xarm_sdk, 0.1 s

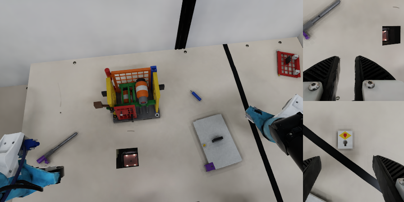R 263 -397 71, 27 -36 -89, -79 -62 1, 78. L 210 218 127, 26 -29 -92, -10 -96 27, 19. Camera 119 -21 686, 41 -5 -91, -13 -99 0
right.set_servo_cartesian([262.7, -397.0, 71.3, 179.2, -26.7, -51.6])
right.set_gripper_position(680)
left.set_servo_cartesian([209.7, 217.6, 126.7, 163.8, -15.9, -1.6])
left.set_gripper_position(167)

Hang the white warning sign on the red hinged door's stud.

right.set_servo_cartesian([277.1, -404.5, 74.0, 179.9, -29.8, -53.0])
right.set_gripper_position(718)
left.set_servo_cartesian([221.7, 215.0, 147.7, 158.1, -25.6, -3.1])
left.set_gripper_position(178)
